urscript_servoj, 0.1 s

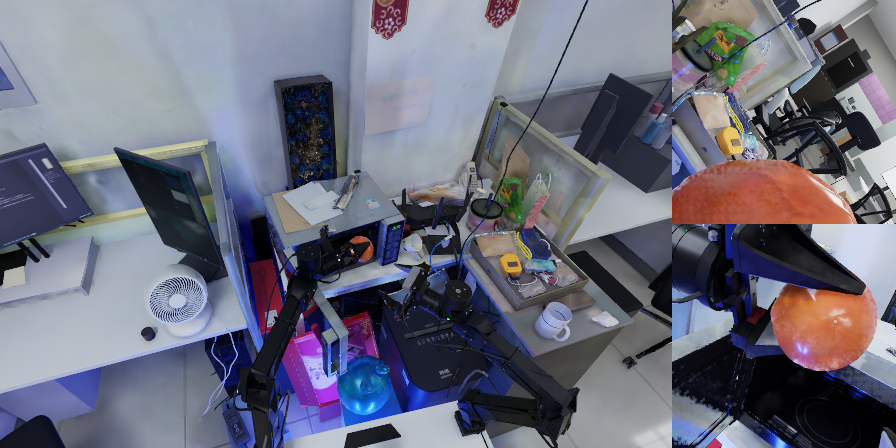R joints 32 54 64 -8 -12 -17, 281 -96 363, 73 68 -1, 66 -70 28, 87. L joints -30 100 105 -5 36 -54, 395 -43 381, 38 -92 -2, -51 -23 83, 69. Camera -280 175 1167, 70 -15 -70, -20 -98 0
servoj([0.5667, 0.9476, 1.1098, -0.1379, -0.2081, -0.2953]) # right
rq_move(1) # right
servoj([-0.5313, 1.7381, 1.8294, -0.0945, 0.6297, -0.9351]) # left
rq_move(55) # left

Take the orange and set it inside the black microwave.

servoj([0.2555, 1.1090, 1.2573, -0.1257, -0.6916, -0.4232]) # right
rq_move(0) # right
rq_move(174) # left
